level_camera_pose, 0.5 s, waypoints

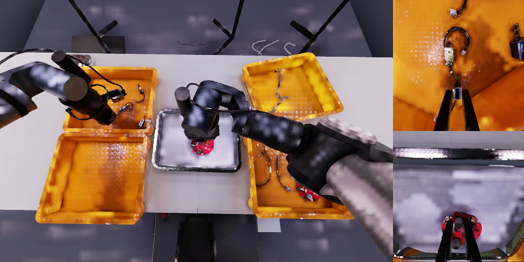R 19 559 150, 1 100 0, 100 -1 -2, 15. L -360 568 231, 0 100 0, 69 0 -73, 14. Camera 602, 0 96 29, 100 0 0
R505640288501600500600499498015 L410642308500600500569500427014

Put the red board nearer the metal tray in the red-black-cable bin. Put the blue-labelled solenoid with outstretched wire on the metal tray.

R534626284500600500600500493000 L435628303499600500579500439000
